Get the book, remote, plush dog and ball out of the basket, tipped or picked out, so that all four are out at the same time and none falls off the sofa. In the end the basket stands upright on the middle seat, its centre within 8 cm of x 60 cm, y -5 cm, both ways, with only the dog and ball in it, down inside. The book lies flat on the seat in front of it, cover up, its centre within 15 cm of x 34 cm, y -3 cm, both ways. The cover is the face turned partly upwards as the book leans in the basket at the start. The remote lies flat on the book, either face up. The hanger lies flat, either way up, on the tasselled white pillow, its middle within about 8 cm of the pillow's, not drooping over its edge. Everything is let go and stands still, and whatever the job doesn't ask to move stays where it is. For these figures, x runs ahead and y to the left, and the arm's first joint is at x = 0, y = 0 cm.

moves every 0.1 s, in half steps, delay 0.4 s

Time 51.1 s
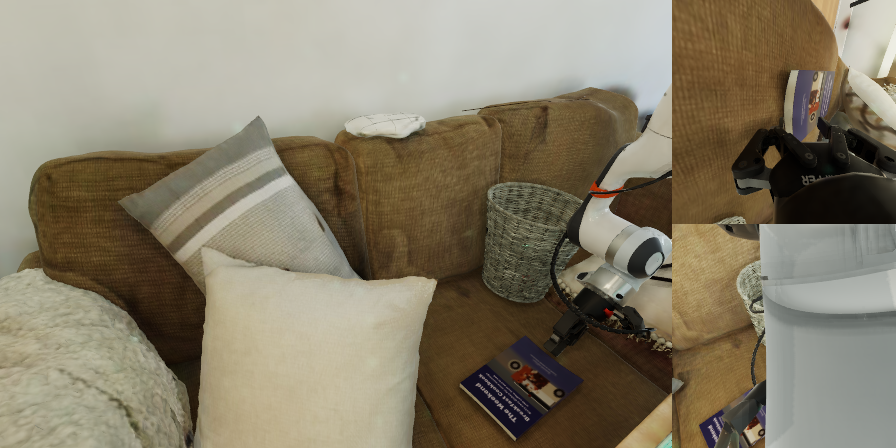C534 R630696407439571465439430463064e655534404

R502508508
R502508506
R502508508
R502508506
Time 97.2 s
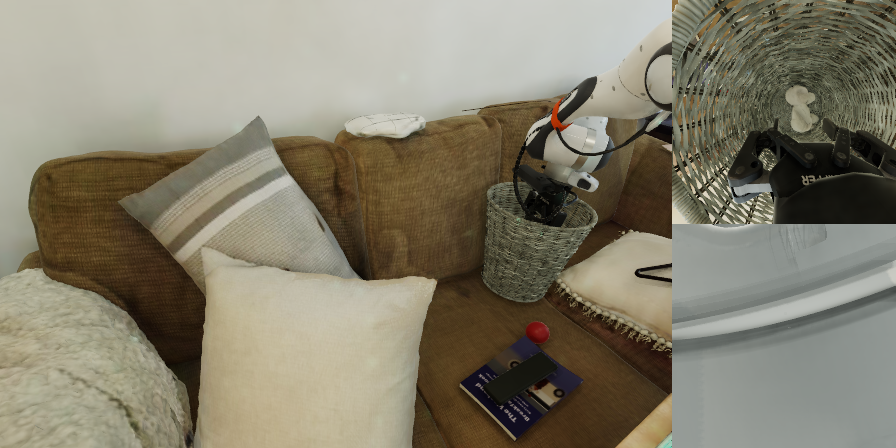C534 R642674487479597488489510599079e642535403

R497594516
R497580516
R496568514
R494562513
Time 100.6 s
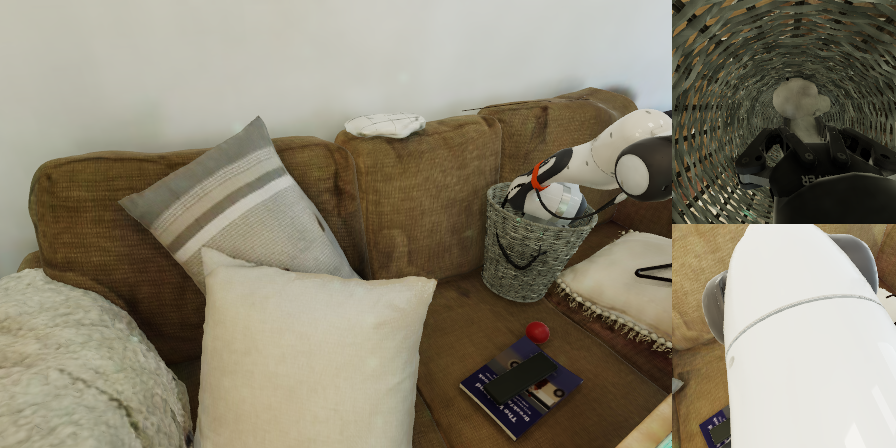C534 R638707489477596488489510599053e646568404

R503514495
R503514495
R503492495
R503472495
R503442495
R503414495
R502374493
R499344490
R500324481
R503314470
R509312457497494497490
R512314448495494497490
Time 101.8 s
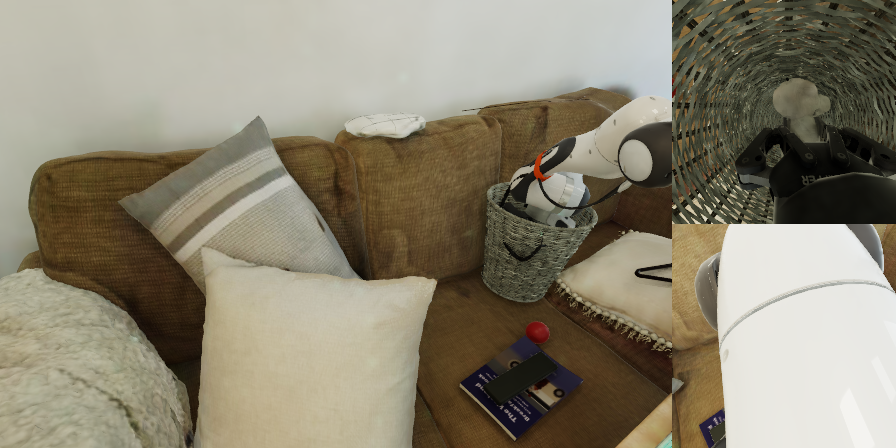C534 R638697491476597489490509599053e645559405

R514316441494494496490
R516318438494494496490
R519322429496494495490
R519324422497496497490
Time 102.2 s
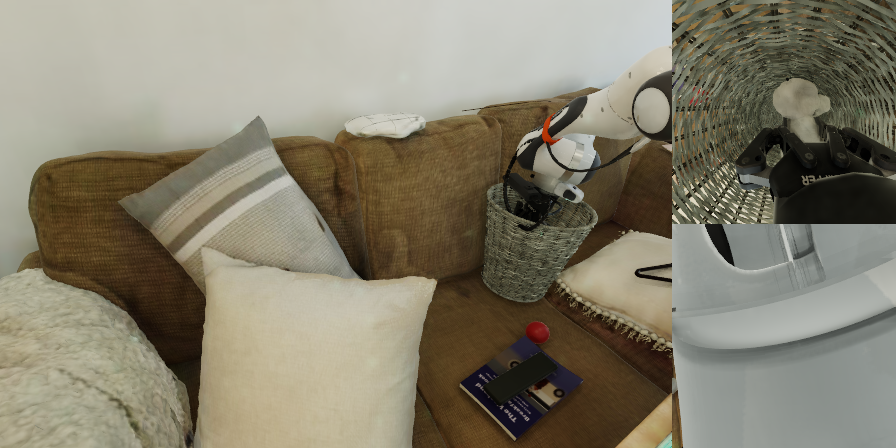C534 R637673493476596490491508599053e643539404

R527338396
R533352376
R540386346
R543414324
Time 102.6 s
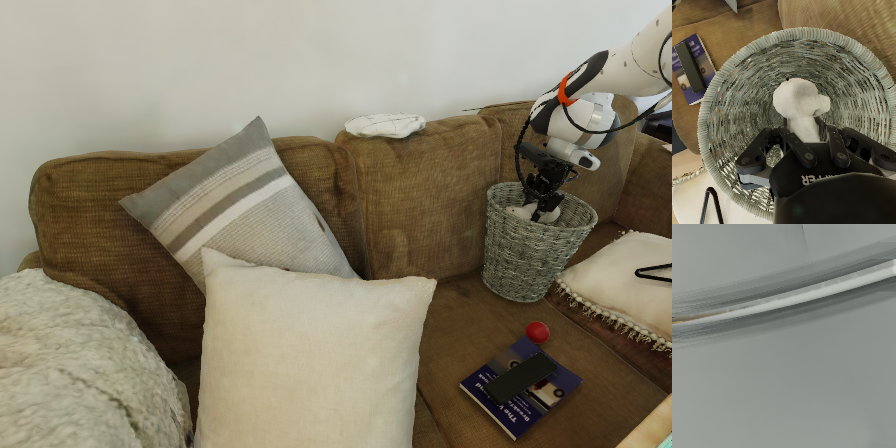C534 R638649490476597490490508599053e642519398

R545448311
R548474305
R547498308501494497490
R546512312504494499490
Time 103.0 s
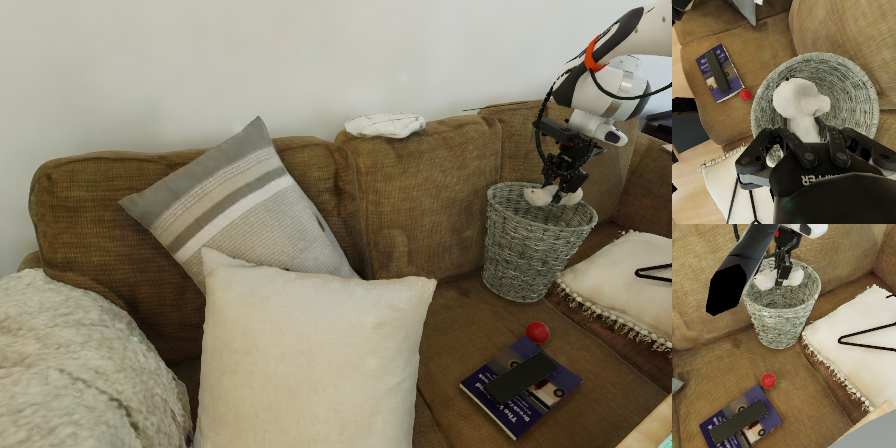C534 R643633477476596488491510599053e643502387

R542534326504494499490e529440429
R538550338504496501490
R532570359507496502490
R529588377507496502490
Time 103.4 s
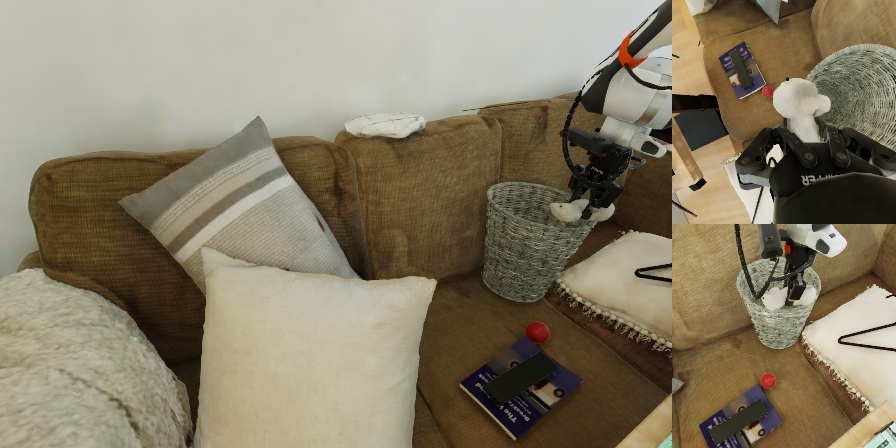C534 R650634453477596486491512599053e645491377

R526604399506496500490
R525622416
R526636431
R527646441
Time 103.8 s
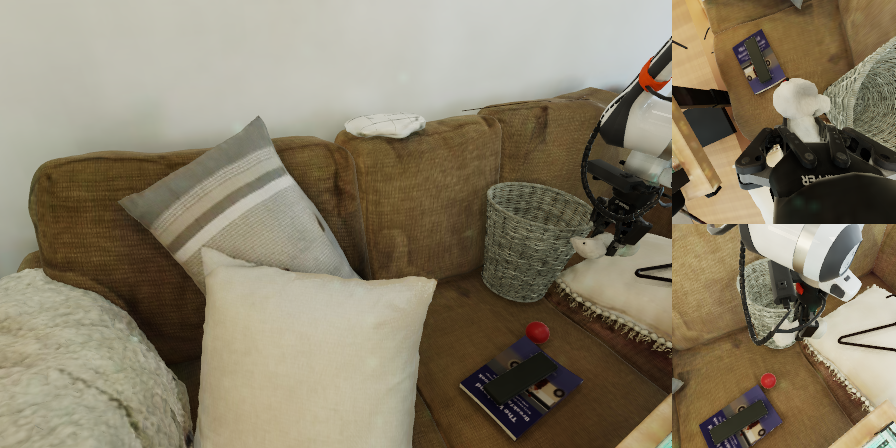C534 R655645433477596487490511599053e648489376

R527648449
R527650460
R525638469
R525628473
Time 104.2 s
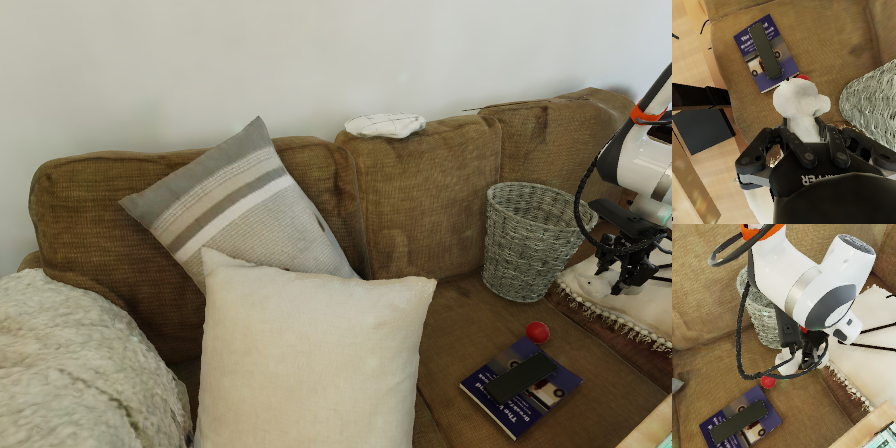C534 R657663420477596487490511599053e650497384

R523610482
R522596489
R520582498
R517574501
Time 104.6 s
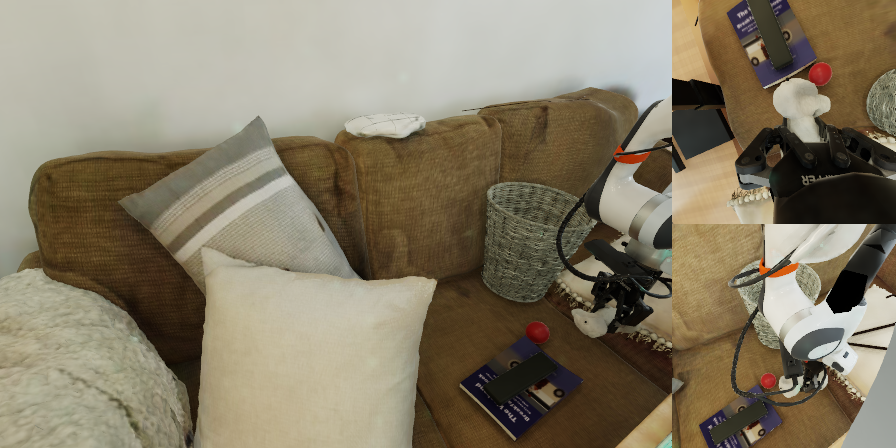C534 R658684414477596487490511599053e656513396

R518560503503496497490
R517546501503496497490
R517528501503496495490
R518512498503496495490
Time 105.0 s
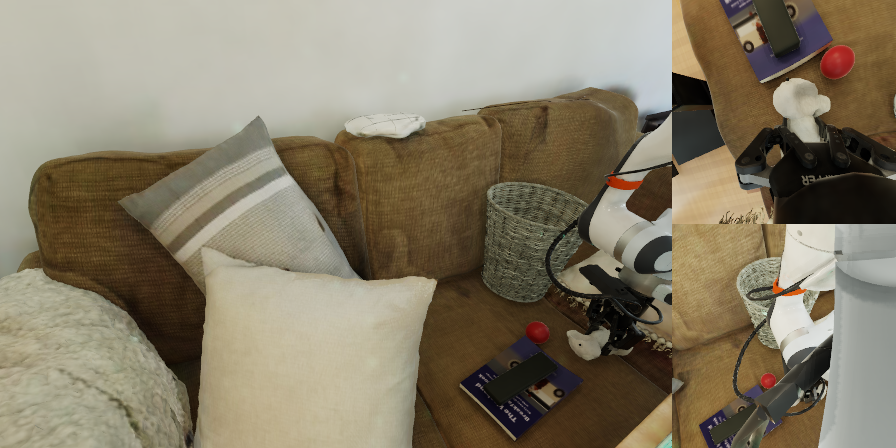C534 R659697412476596487490511599053e662526402

R518502498503496495490
R518496496503496495490
R518494496503496495490
R517494494503496495490
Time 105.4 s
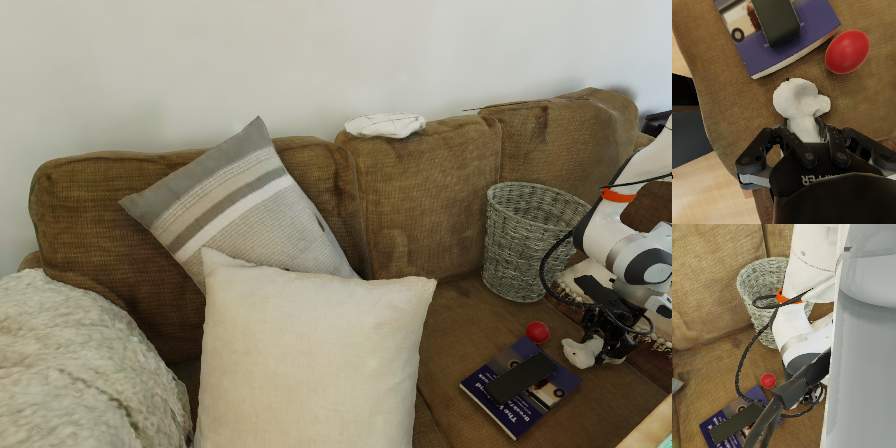C534 R659704412475596487490511599053e664532404

R517494494503496495518
R517494494503496495518
R517496494503496495518
R519496494503496495512
R516496492
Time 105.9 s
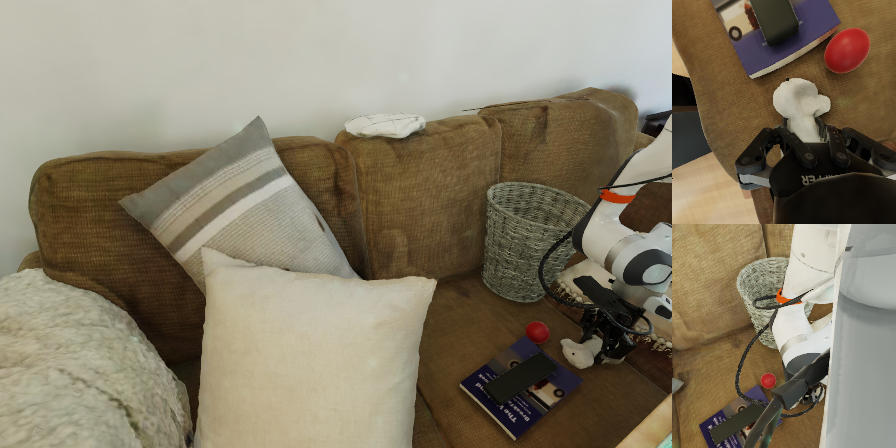C534 R659704413475596487490511599053e664533404

R514496491
R512496492
R510496492
R510496492
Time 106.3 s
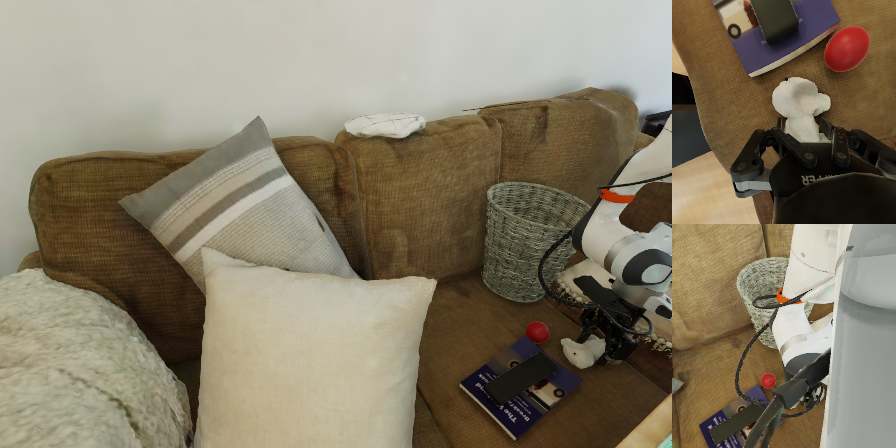C534 R659704413476596488490510599071e664533404

R512496492
R512496492
R512496492
R512496492
R512496492
R510496491
R506496492
R502496493
